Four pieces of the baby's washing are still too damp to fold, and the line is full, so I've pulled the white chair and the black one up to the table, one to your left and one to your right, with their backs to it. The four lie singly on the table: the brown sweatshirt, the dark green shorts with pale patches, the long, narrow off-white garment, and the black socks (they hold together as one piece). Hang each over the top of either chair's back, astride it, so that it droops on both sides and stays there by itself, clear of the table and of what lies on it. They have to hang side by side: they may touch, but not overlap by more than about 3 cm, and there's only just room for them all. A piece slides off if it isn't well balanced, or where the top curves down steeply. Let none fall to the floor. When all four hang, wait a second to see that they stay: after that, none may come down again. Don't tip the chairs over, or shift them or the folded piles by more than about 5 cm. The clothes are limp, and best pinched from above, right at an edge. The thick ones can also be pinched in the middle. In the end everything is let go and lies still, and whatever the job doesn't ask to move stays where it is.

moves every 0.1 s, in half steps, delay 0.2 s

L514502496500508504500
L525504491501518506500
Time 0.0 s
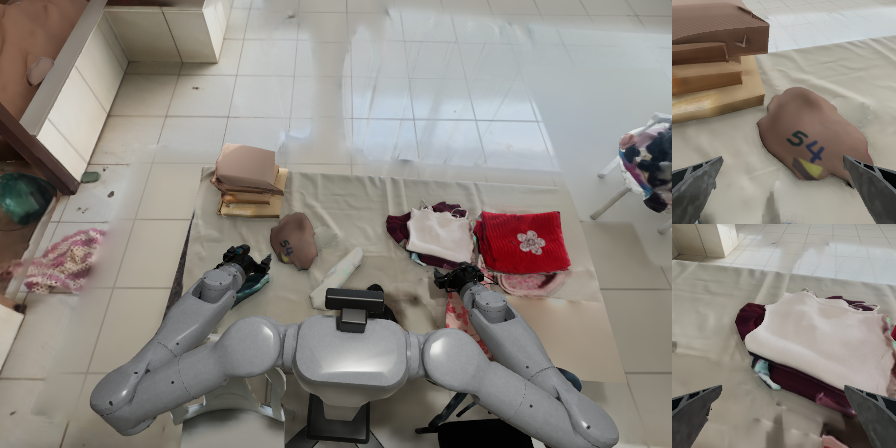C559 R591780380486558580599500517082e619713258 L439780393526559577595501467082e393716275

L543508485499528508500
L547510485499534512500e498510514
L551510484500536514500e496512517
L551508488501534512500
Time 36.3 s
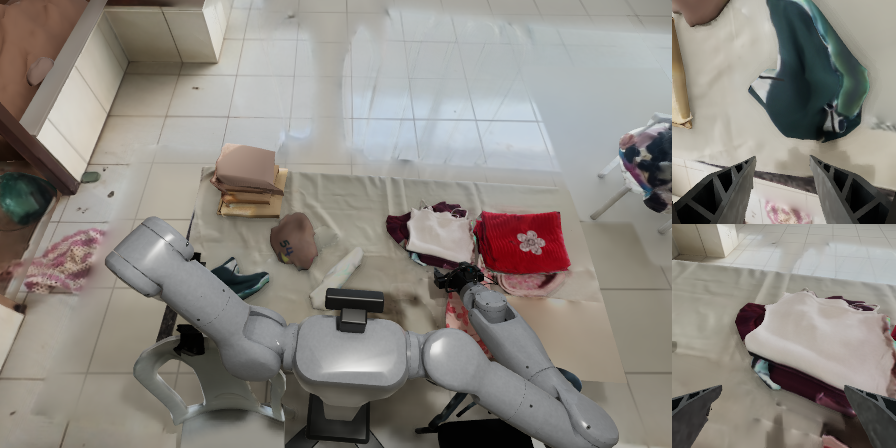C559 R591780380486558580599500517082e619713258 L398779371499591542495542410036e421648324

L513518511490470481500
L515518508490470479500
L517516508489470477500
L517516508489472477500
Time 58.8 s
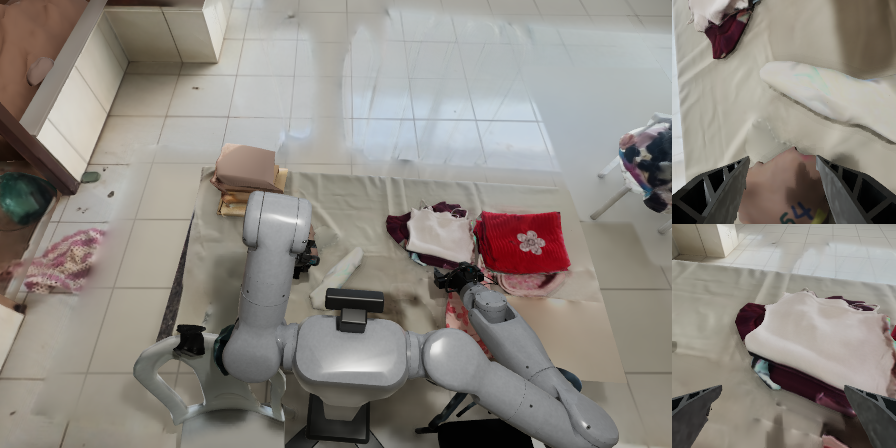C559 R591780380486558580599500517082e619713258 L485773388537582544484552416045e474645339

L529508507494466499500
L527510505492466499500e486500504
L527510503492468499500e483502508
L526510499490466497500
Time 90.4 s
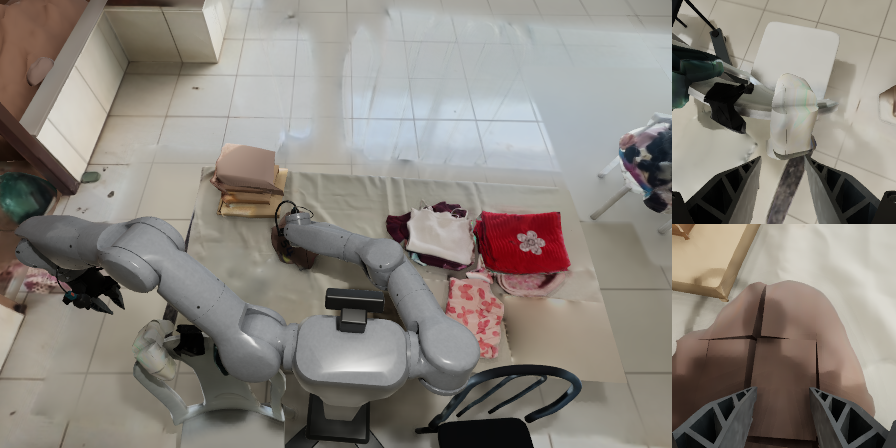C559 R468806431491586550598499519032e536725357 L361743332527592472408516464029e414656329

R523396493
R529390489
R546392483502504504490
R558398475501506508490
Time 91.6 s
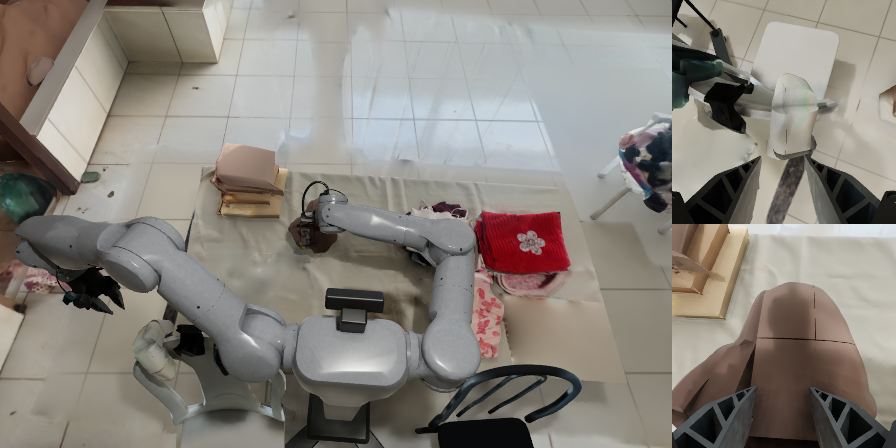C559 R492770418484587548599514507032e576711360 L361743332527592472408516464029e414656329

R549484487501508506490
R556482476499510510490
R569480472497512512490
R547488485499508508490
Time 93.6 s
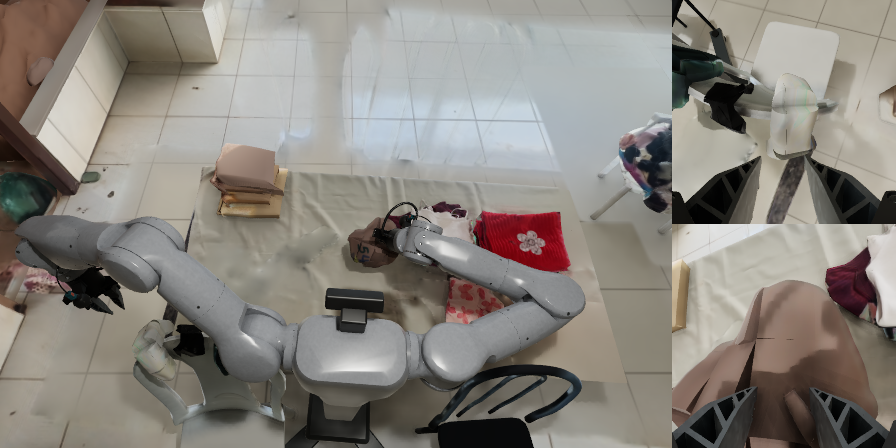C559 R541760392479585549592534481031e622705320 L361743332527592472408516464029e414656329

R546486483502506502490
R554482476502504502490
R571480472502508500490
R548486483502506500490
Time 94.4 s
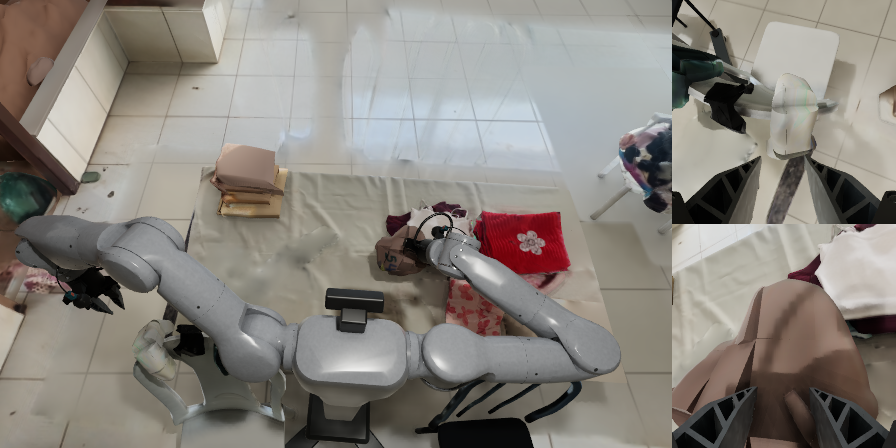C559 R563755381481585550591535476031e628703291 L361743332527592472408516464029e414656329

R546486479
R551484468502502498490
R568482462502506496490
R544486477
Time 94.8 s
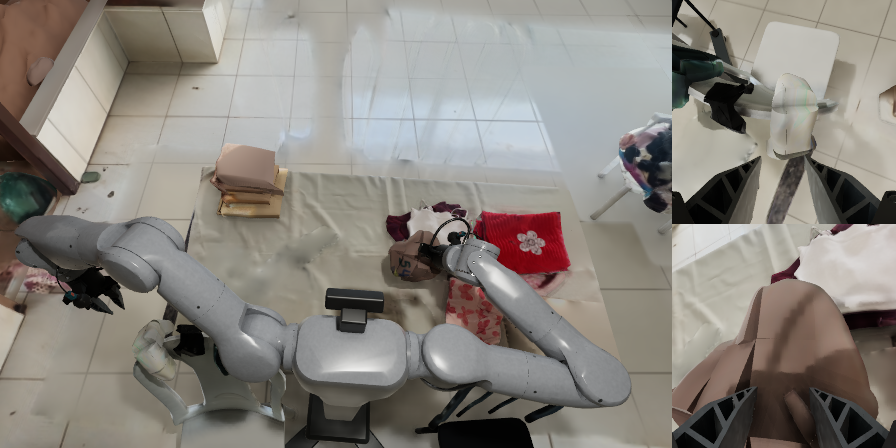C559 R571754376482585550590534475031e626703279 L361743332527592472408516464029e414656329

R541486473
R546484461500500498490
R561482455
R542486475
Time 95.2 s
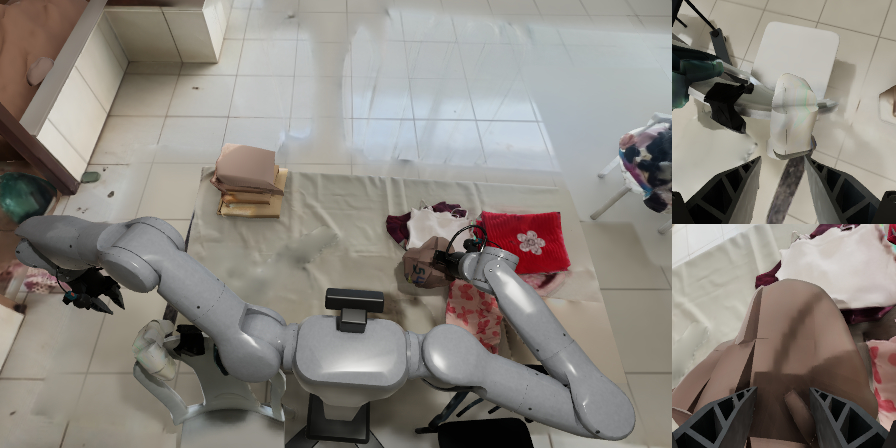C559 R580752369483585549591533474031e623703266 L361743332527592472408516464029e414656329

R541488471502504498490
R543486457500500496490
R555482448499502494490
R535486468
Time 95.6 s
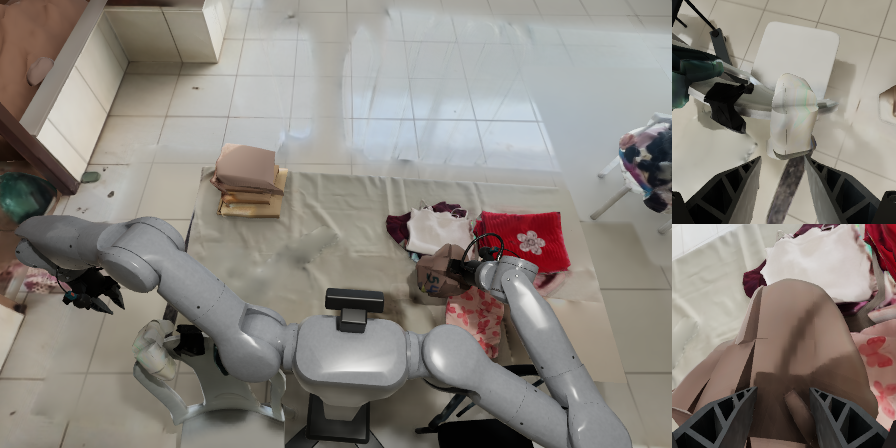C559 R589750360485586548592530474031e616704253 L361743332527592472408516464029e414656329

R532486466500502498490
R537484452498496496490e448438445
R550482444e421370438
R539498453493502495490
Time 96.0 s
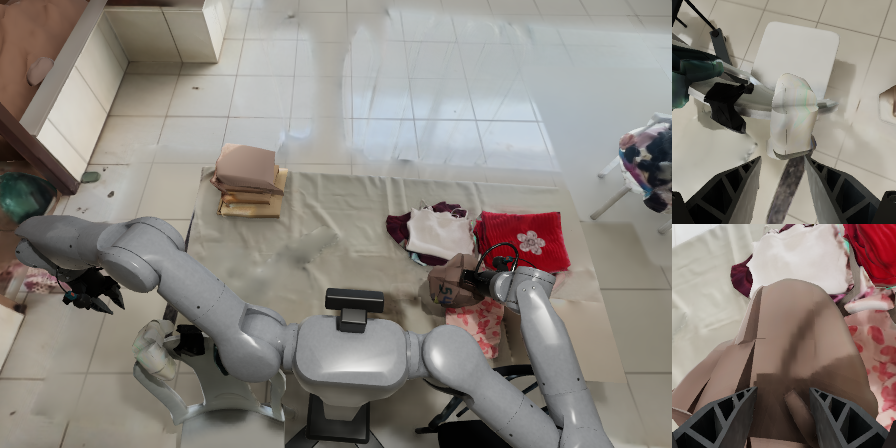C559 R595747353486587548592529475031e610703245 L361743332527592472408516464029e414656329

R542500447491502493490e439404475
R542490445493498495490e431404479
R555490432489500493490
R539492455493502495490
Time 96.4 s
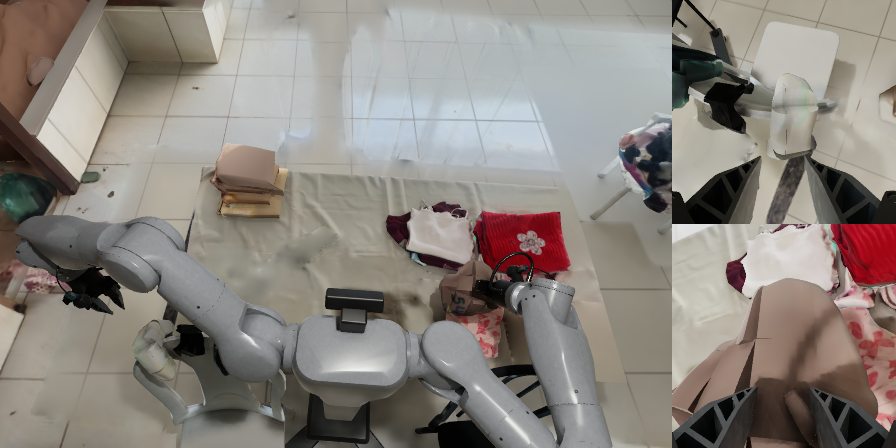C559 R601745345487587547594526477031e598685237 L361743332527592472408516464029e414656329

R536490460496500496490e463462496
R539488451493494495490e460458498
R551488438491496493490
R534490462496500496490
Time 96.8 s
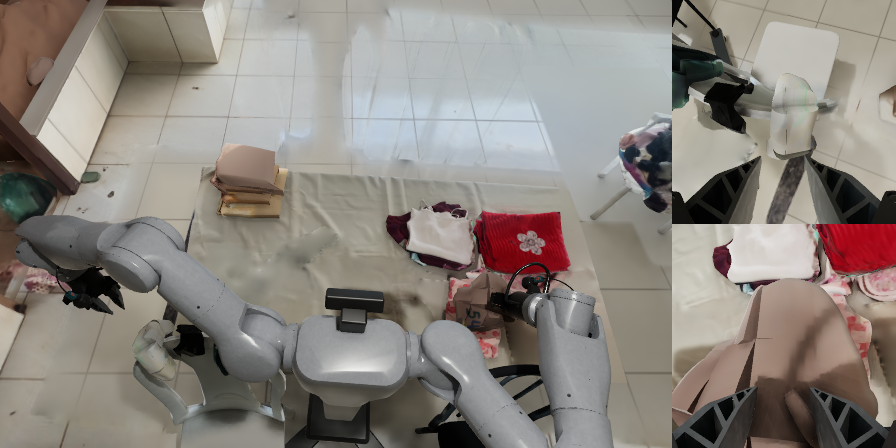C559 R609743335489590542595522479031e589675235 L361743332527592472408516464029e414656329

R532488466496500498490e475462509
R539488453491494495490e470440521
R553490438487494493490
R534492460492498497490
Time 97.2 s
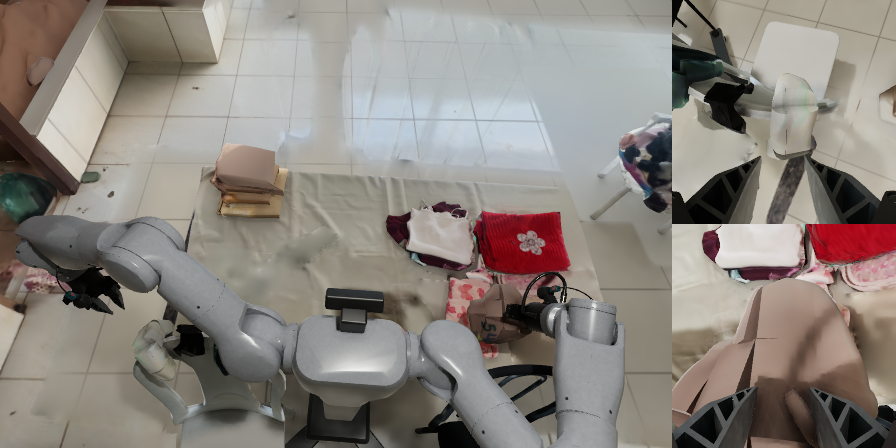C559 R616741326490592538597518482031e584670235 L361743332527592472408516464029e414656329

R534490464492498497490e481448530
R541488453489494495490e481436542
R555488437485494494490
R534492460490498497490
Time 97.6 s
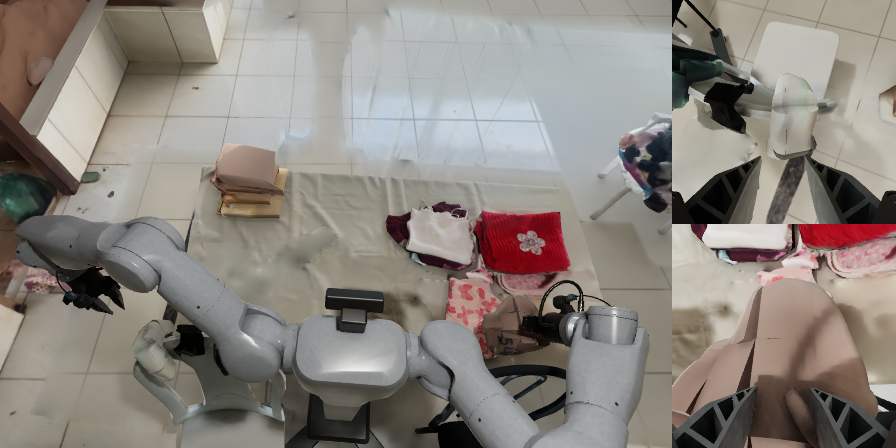C559 R625739316491595531598514485031e580660240 L361743332527592472408516464029e414656329

R532490464490498497490
R536488460488494497490e502470532
R540488459487494495490e504472532
R532490464488496497490
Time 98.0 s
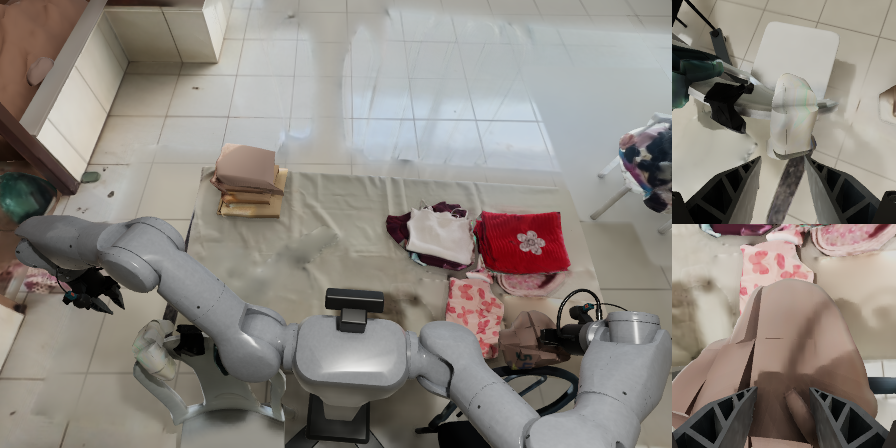C559 R632737307492597523599511488031e579654246 L361743332527592472408516464029e414656329

R520492478494498499490
R516494484496498498490
R516494484494496499490
R516494484494496499490
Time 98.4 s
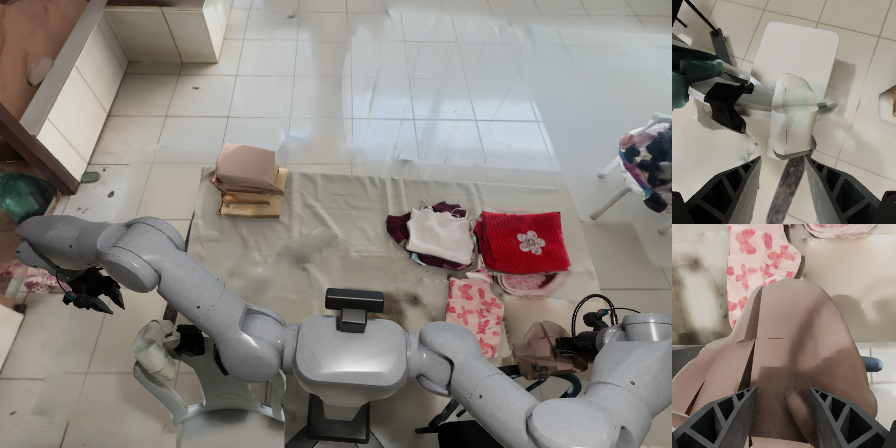C559 R637736302493598517599509490031e579651249 L361743332527592472408516464029e414656329

R513496489
R509498491498500498490
R507498491498500498490
R507496491496498498490
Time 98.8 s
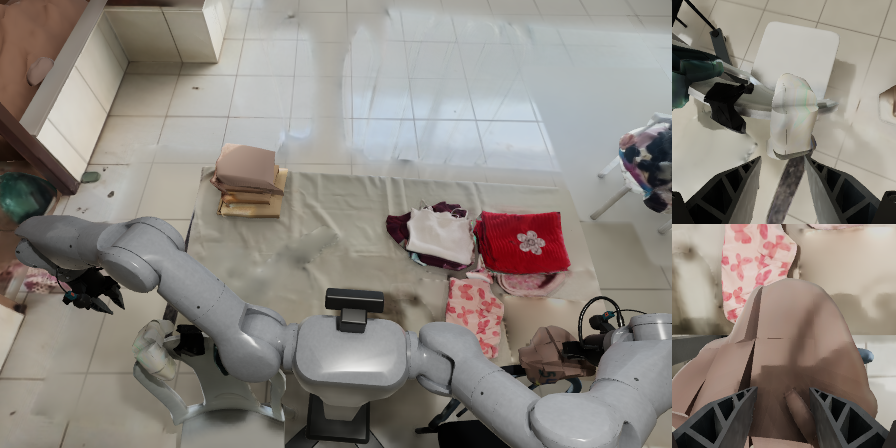C559 R639735299494599514599508491031e580650251 L361743332527592472408516464029e414656329

R509496491
R509496493
R506498495
hold
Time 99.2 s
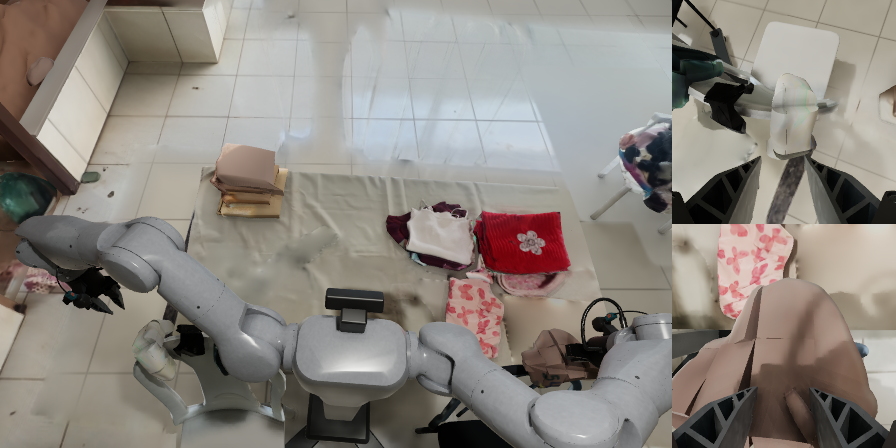C559 R641734298494599512599507492031e580649252 L361743332527592472408516464029e414656329

hold
hold
R502524498
R501550494
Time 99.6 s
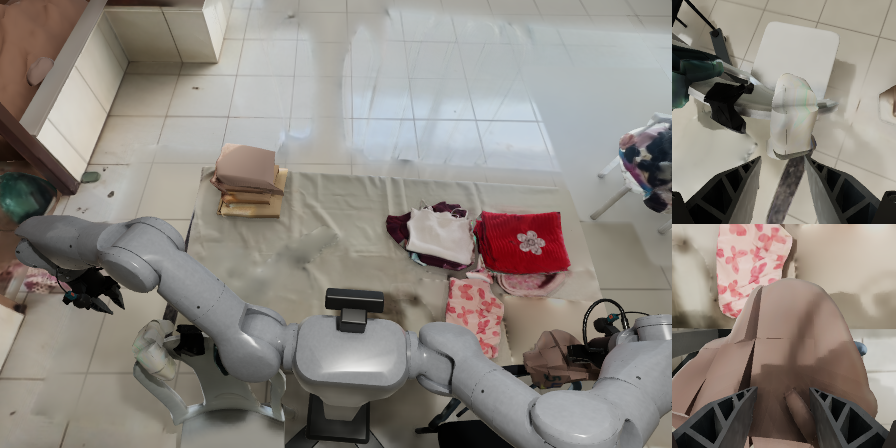C559 R641734297494599512599507492031e581650251 L361743332527592472408516464029e414656329

R498568502
R497570510
R498556534
R500542552
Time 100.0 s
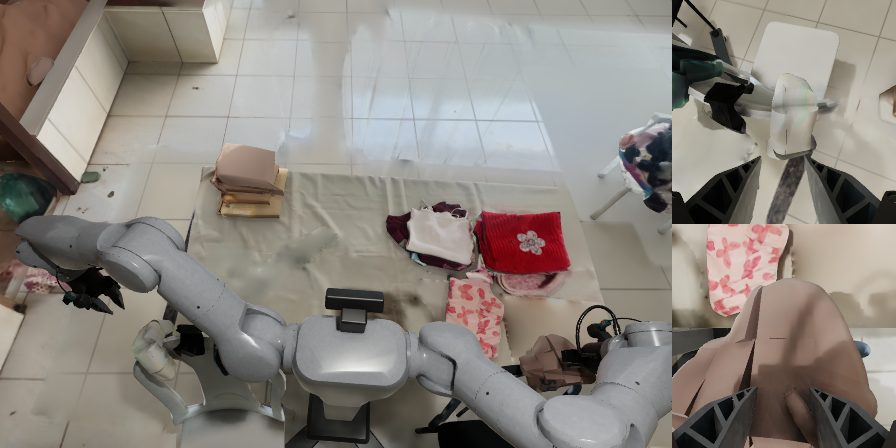C559 R642745297495599511600506492031e585653251 L361743332527592472408516464029e414656329

R501542548498498502490
R499544530
R498534516
R497530506494498501490
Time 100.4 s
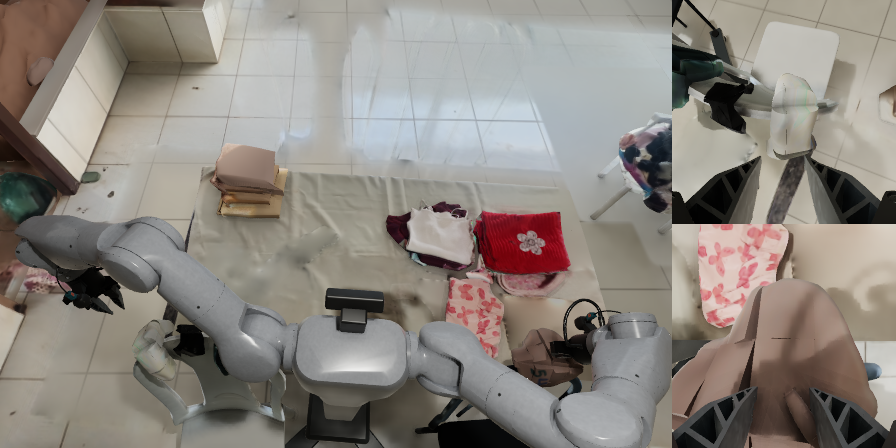C559 R643753304495599511599506492031e592656252 L361743332527592472408516464029e414656329

R498528502490498501490
R496526500488498501490
R500520502490498501490
R500512502494498501490
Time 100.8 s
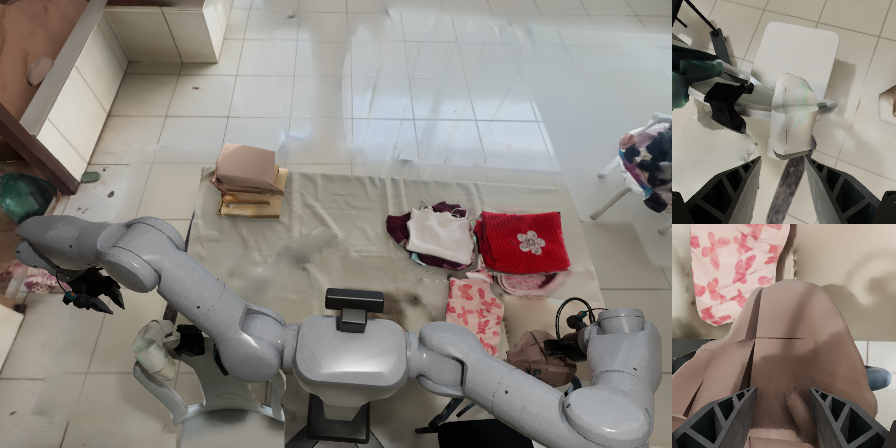C559 R642759305494600506599507492031e596658254 L361743332527592472408516464029e414656329

R500510500494500501490e509488523
R502510498492500499490e507486529
R502512496490498499490
R500510498490500501490
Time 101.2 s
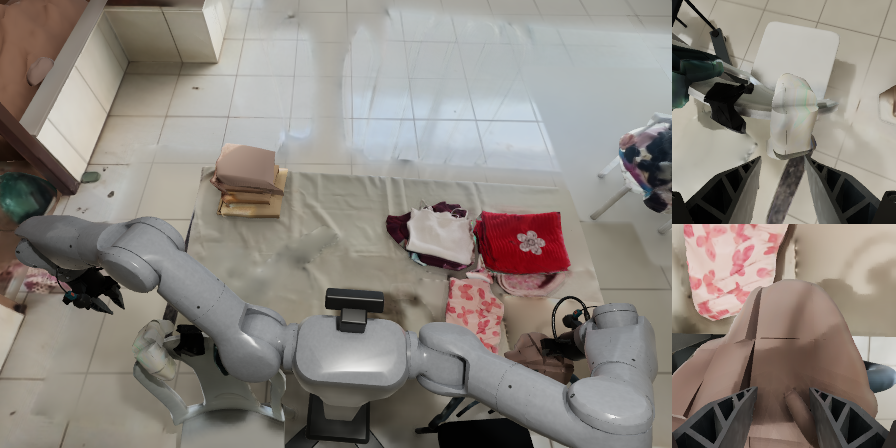C559 R642762305493600501599507492031e599657258 L361743332527592472408516464029e414656329

R500510500492500501490
R500508500494498501490
R500504500e502490520
Re500490514
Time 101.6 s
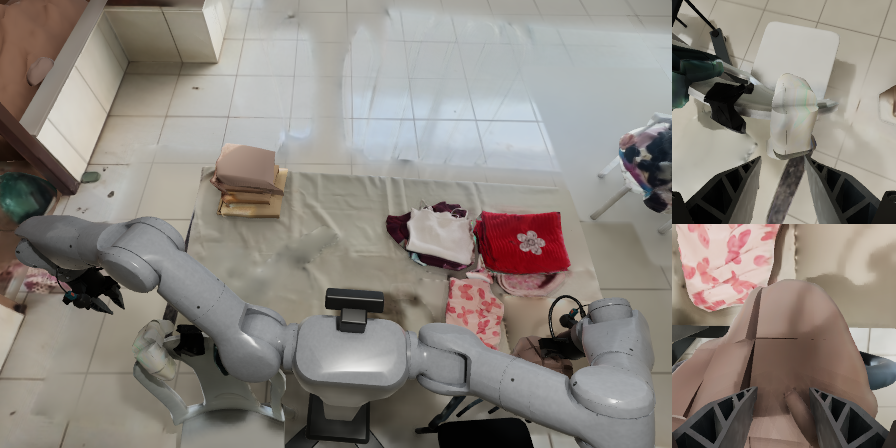C559 R642764304492600494599507493031e601656262 L361743332527592472408516464029e414656329

hold
hold
R504498502
hold
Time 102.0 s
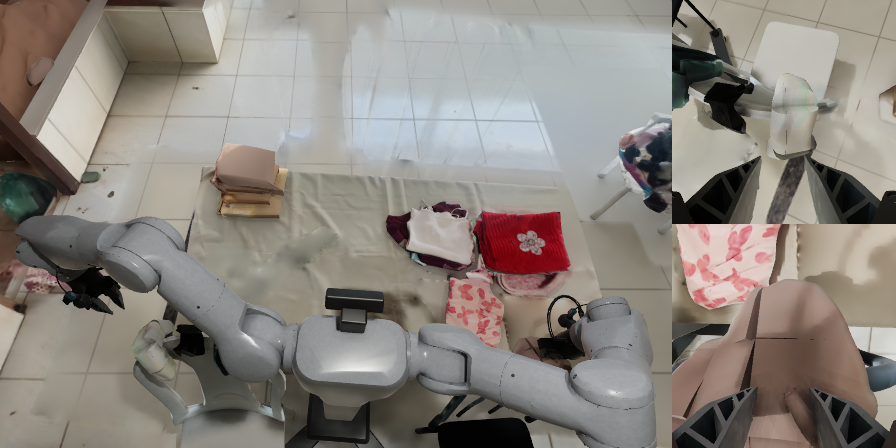C559 R642764304492599493599508493031e602656264 L361743332527592472408516464029e414656329

hold
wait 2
R500504502
R500510502
R498512504
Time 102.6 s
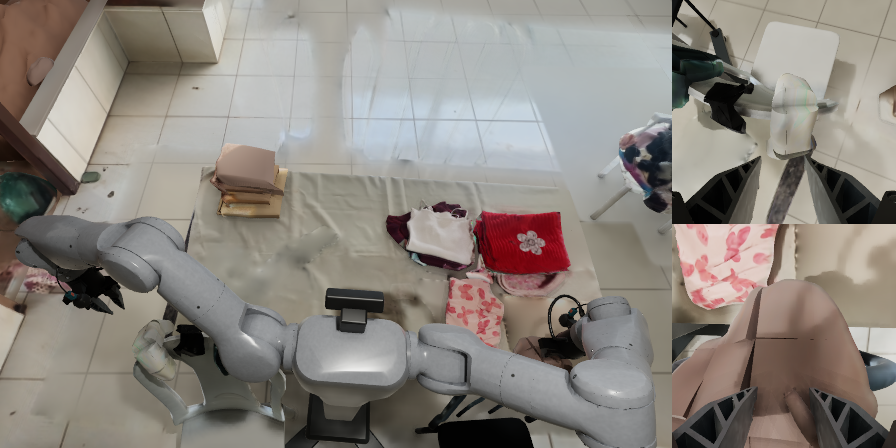C559 R642764304493600494600507493031e602656264 L361743332527592472408516464029e414656329

R498510502
R498510500e502494514
R498512500e502492516
R499508494
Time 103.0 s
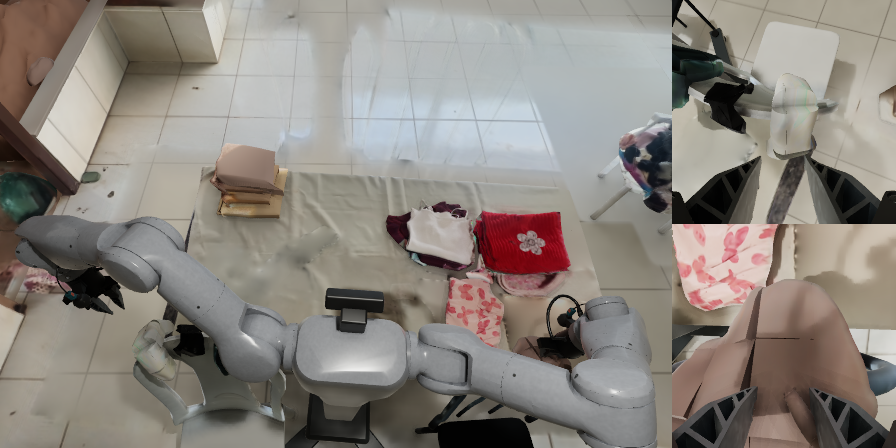C559 R642766305493600494600507493031e603656264 L361743332527592472408516464029e414656329

R498508496
R498512498
R498510500
R496510500
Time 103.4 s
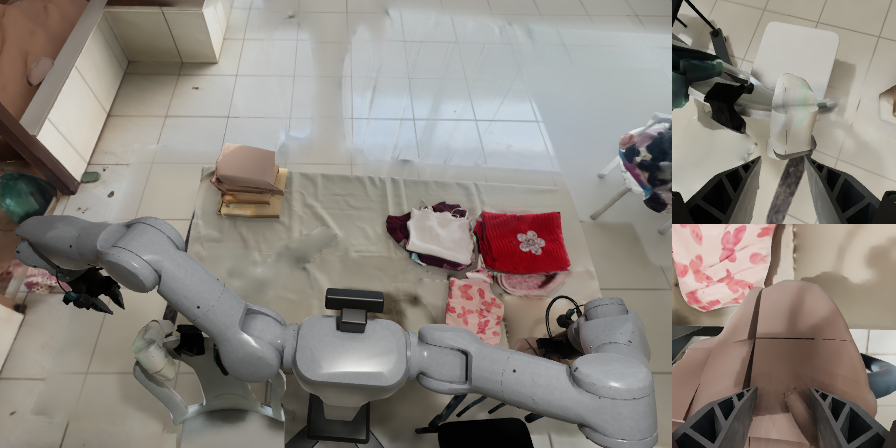C559 R643767305493600493600506493031e603656266 L361743332527592472408516464029e414656329

R498512500
R498510500
R500500500
R500500500
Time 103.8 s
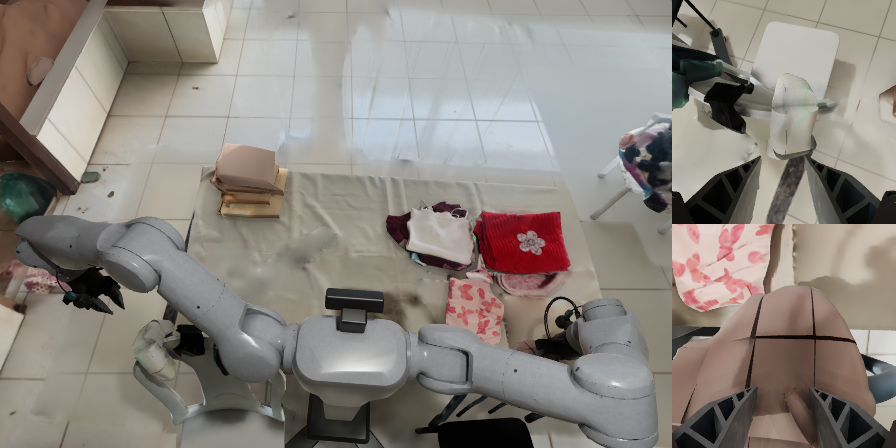C559 R643769305493600493600506493031e604656266 L361743332527592472408516464029e414656329

hold
hold
hold
hold
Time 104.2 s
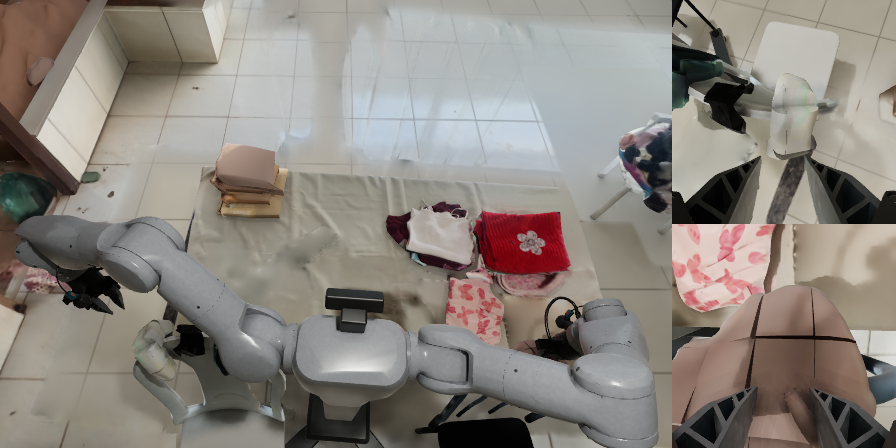C559 R643769305493600494599507493031e604656266 L361743332527592472408516464029e414656329

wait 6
R500500500500500498515
R500500500500500498515
R500500500500500500513
hold
hold
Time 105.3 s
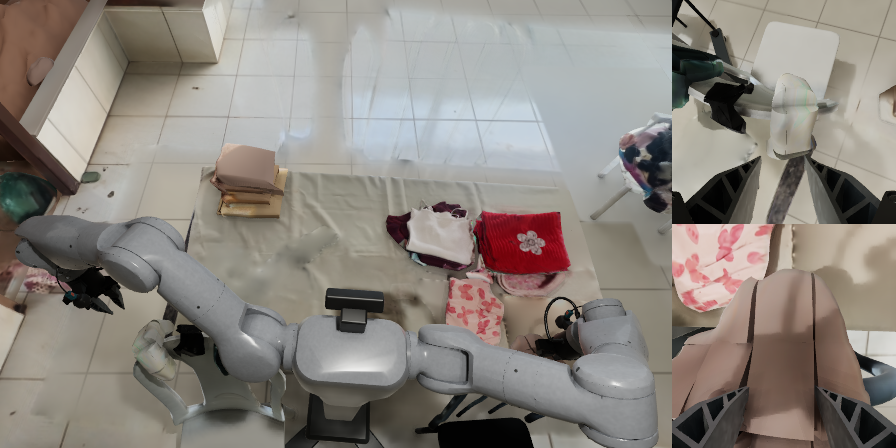C559 R643769305493600494600506493042e604656266 L361743332527592472408516464029e414656329

hold
hold
hold
hold
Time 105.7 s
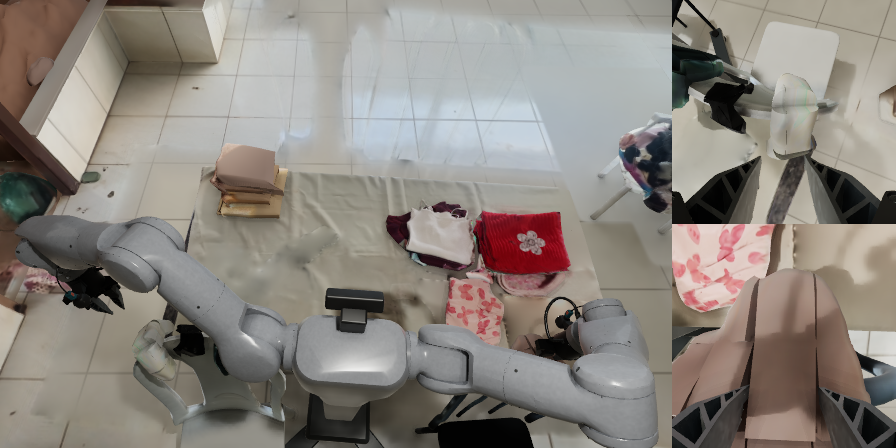C559 R643769305493600494600507493044e604656266 L361743332527592472408516464029e414656329

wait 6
R500494500
R500490500
R500486500
R500486502
R500486502
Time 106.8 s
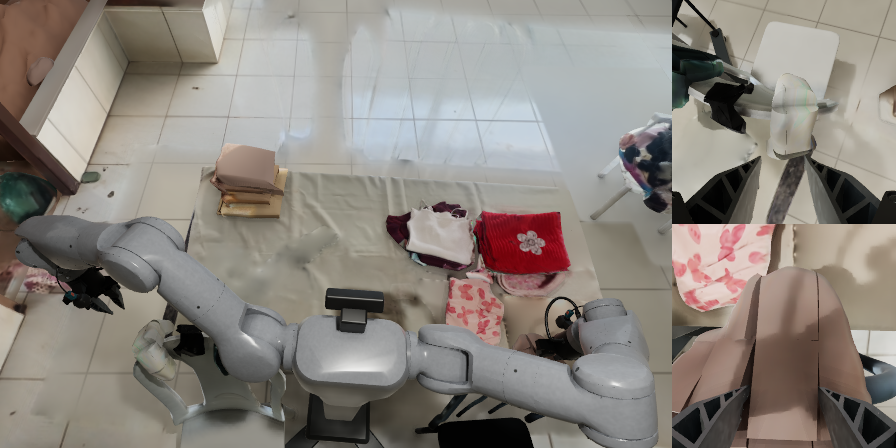C559 R643768305493600494600507493045e603656266 L361743332527592472408516464029e414656329

R500484502
R500488500e493488511
R502494502e495490511
hold
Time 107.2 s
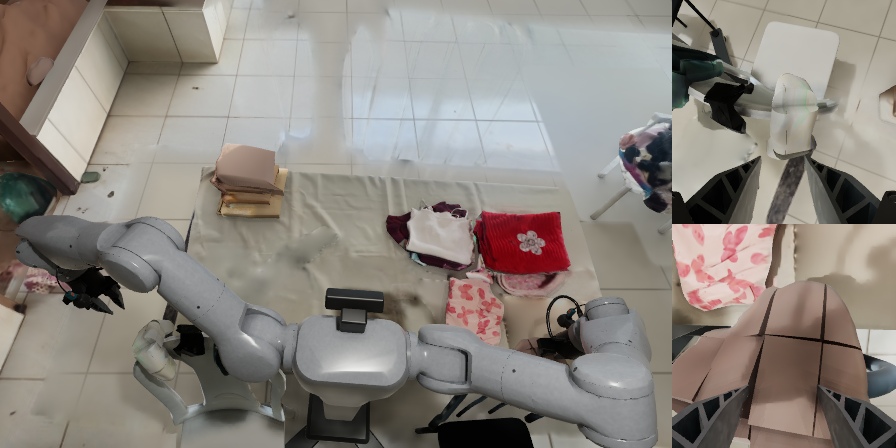C559 R643766305493600494600507493045e602655266 L361743332527592472408516464029e414656329

hold
hold
hold
hold
hold
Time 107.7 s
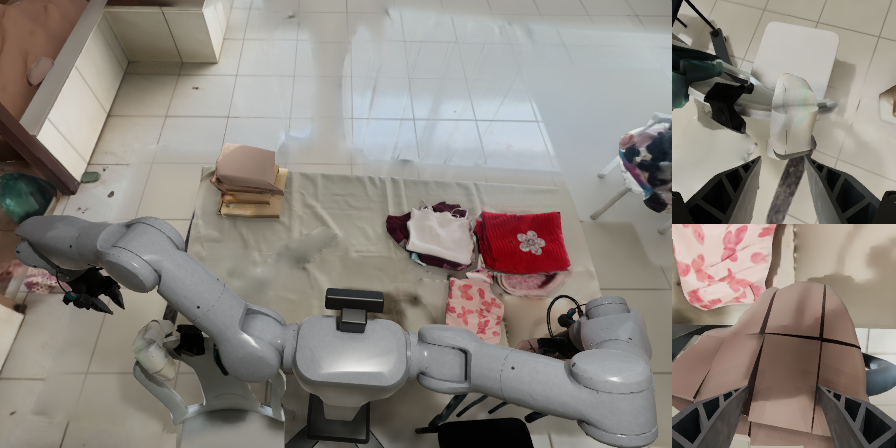C559 R643766305493600493600507493045e602654267 L361743332527592472408516464029e414656329

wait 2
R500480500
R500460500
R506438501
R508426503
R510416503
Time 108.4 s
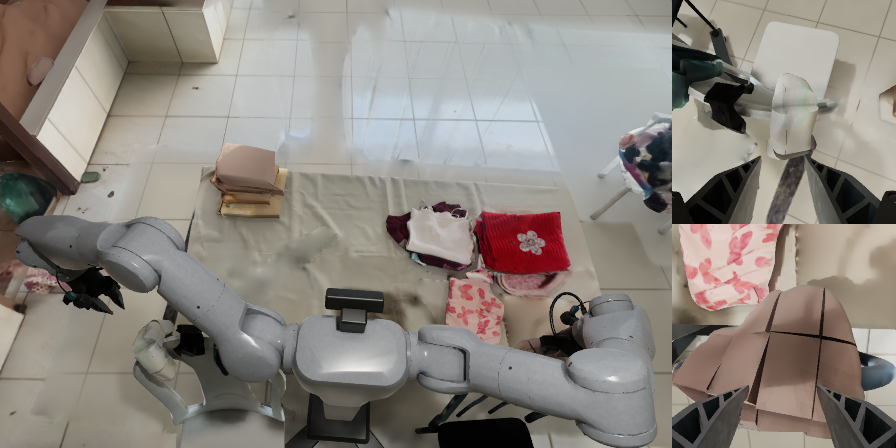C559 R642760305492599494599508493045e599652268 L361743332527592472408516464029e414656329

R510414503
R510426503
R510442501
R506470499
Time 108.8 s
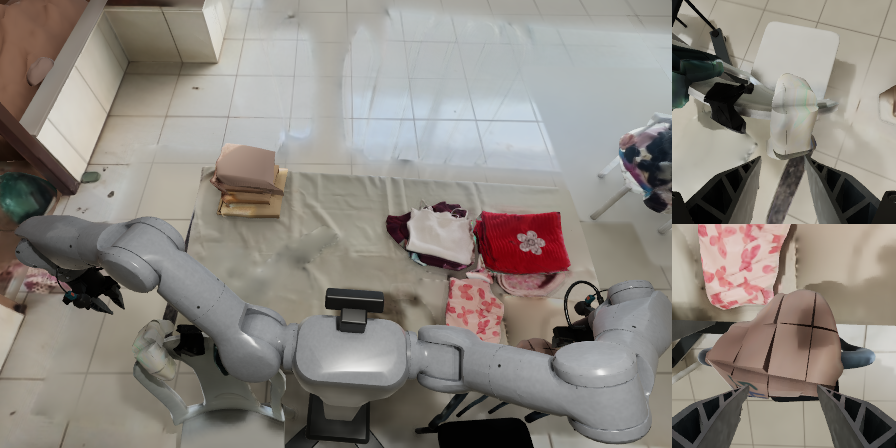C559 R643745306492599494599508493045e593646269 L361743332527592472408516464029e414656329

R504490500
hold
hold
hold
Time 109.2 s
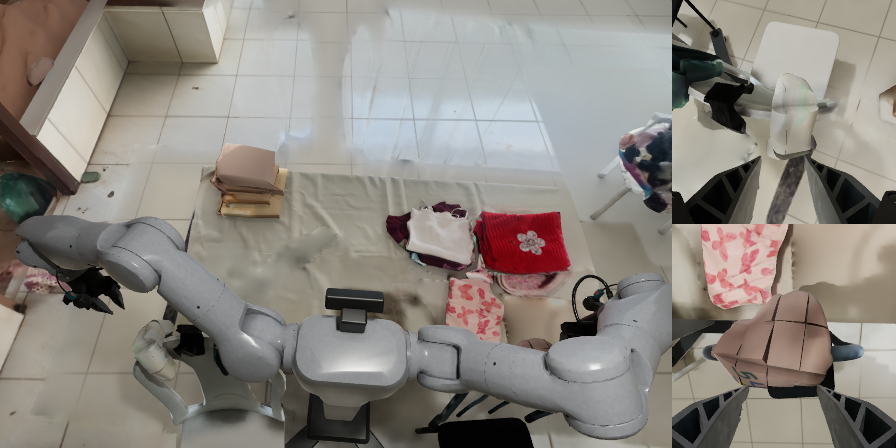C559 R644739307493600494600507493045e590644270 L361743332527592472408516464029e414656329

hold
hold
hold
hold
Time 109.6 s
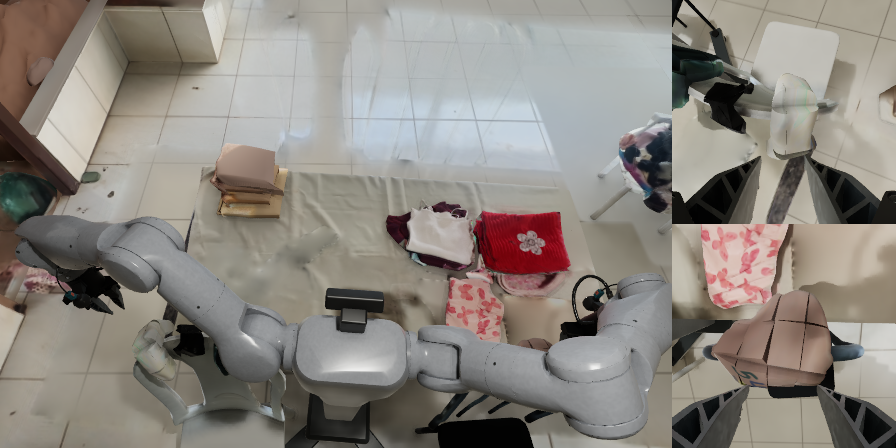C559 R644739307493600494600507493045e590644270 L361743332527592472408516464029e414656329

hold
hold
hold
hold
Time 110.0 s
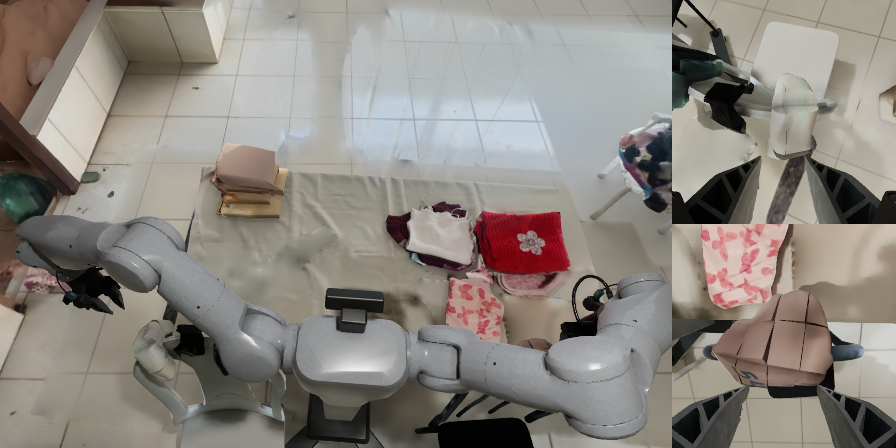C559 R644739307493600494600507493045e590644270 L361743332527592472408516464029e414656329

hold
hold
hold
hold
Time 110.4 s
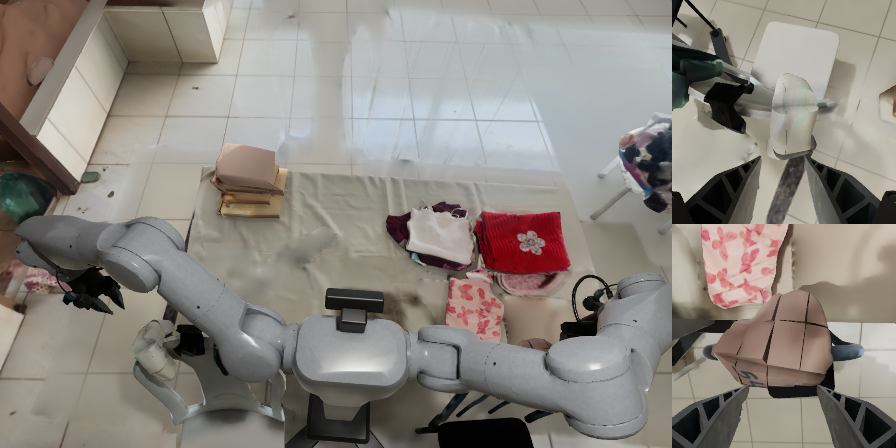C559 R644739307493600494600507493045e590644270 L361743332527592472408516464029e414656329

hold
hold
hold
hold
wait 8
done
